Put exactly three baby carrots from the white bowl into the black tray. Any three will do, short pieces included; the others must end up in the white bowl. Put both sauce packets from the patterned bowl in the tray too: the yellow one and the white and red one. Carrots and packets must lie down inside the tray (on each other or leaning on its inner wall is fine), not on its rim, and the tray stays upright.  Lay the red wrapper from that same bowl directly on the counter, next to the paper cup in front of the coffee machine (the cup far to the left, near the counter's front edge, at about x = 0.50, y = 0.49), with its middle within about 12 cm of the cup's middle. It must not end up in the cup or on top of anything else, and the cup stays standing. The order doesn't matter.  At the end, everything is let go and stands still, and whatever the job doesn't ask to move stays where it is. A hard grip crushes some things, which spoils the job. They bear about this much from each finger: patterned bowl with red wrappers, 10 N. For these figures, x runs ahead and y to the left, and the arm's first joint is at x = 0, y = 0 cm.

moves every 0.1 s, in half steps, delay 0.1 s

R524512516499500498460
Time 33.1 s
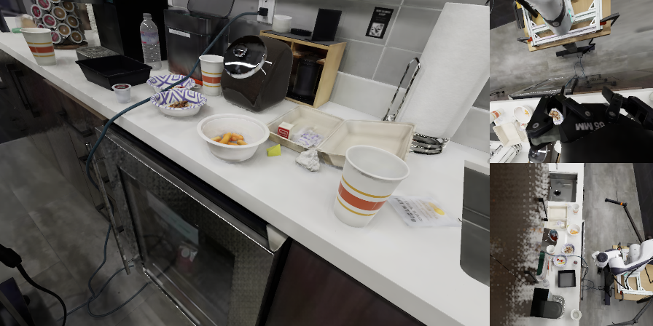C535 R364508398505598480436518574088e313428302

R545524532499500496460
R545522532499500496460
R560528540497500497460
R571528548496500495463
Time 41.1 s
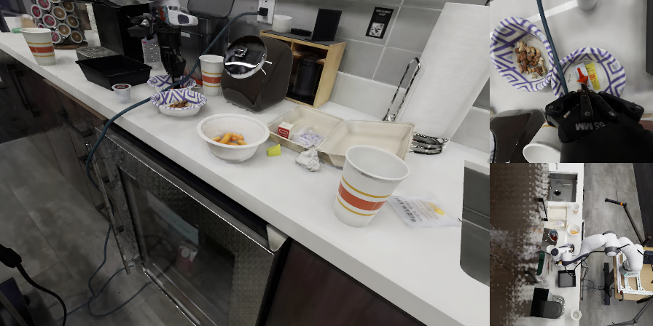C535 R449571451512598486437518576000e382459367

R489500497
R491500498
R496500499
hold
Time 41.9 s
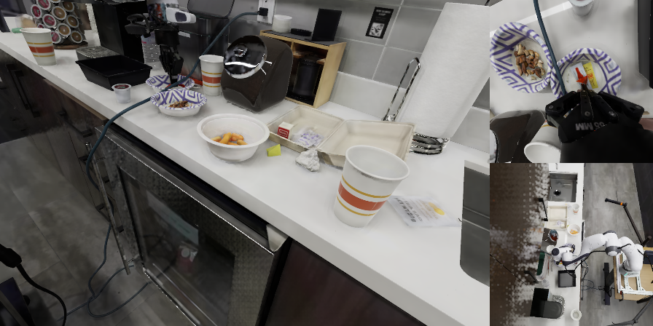C535 R447568452511599488438516577000e381456366

R496384501
R499424498494498502500
R503466495494496502500
R505492496494496502500
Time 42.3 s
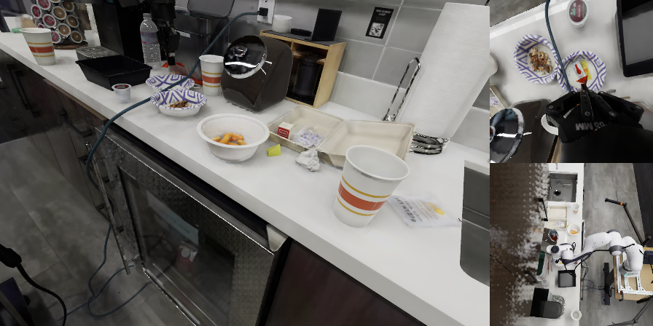C535 R446552453512599488439517578000e377451363

R506500498495496504500
R506500498494496502500
R507498502
R508498506
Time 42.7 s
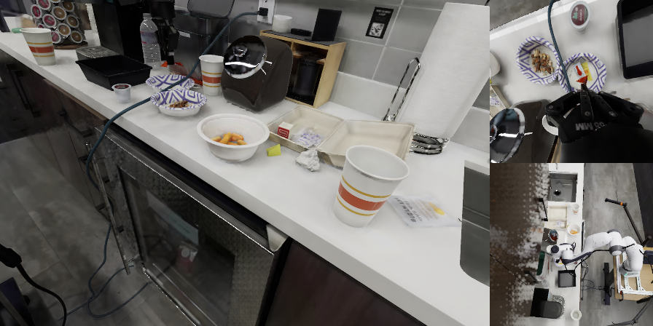C535 R445552452511598487438517577000e377451363

R508498506
R506500507
R502500506
hold
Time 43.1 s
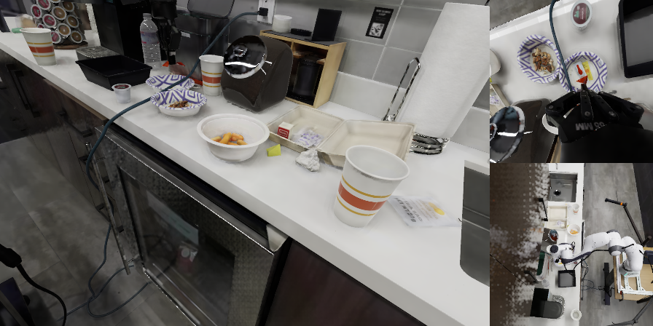C535 R446552452511598486438517576000e378452364

hold
hold
R503498495
R503498495
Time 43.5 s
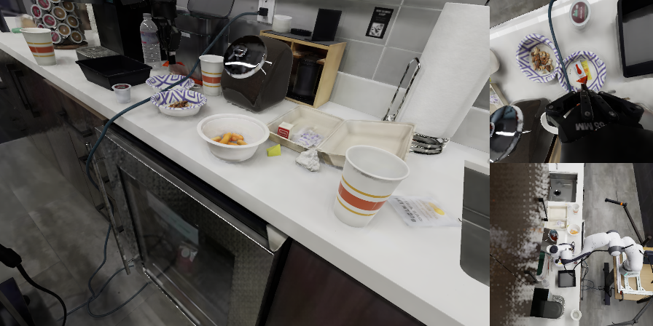C535 R446552453511598486437518576000e377452364

R501498496
hold
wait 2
R471498507503496503500
R444498515506492507500
